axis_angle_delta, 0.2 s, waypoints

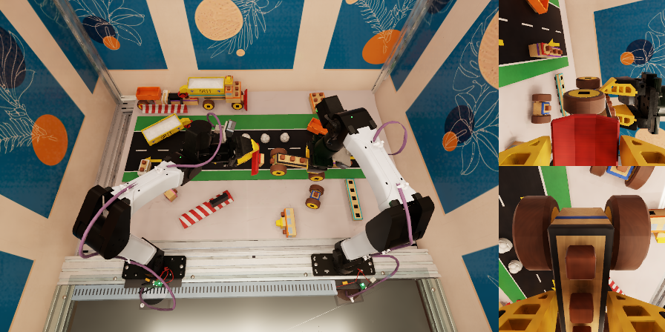R 267 -194 212, 12 25 -96, -99 7 -11, 31. L 299 -16 231, 23 -94 -27, -13 -30 95, 43. Camera -166 -1 943, 50 -1 -87, -1 -100 0

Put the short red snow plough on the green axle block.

right position: 0.0 0.0 0.0; gripper: 0.0
left position: 0.4 -0.3 0.2; rotation: -0.59 -0.64 0.50 0.8; gripper: 0.0
